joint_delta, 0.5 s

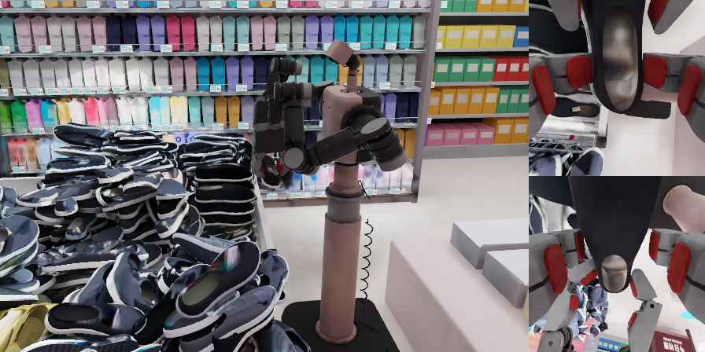R joints -16 109 -148 96 65 -111 -3, 324 -23 397, 9 32 -94, -97 -18 -16, 92. L joints -148 -109 132 -107 -58 121 -10, 318 34 381, -1 -47 -88, -100 -8 5, 32. Camera 525 1774 1015, -10 -93 -34, -99 10 0

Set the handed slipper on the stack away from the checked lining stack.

R492499493502494504496410 L487510513508486484489470
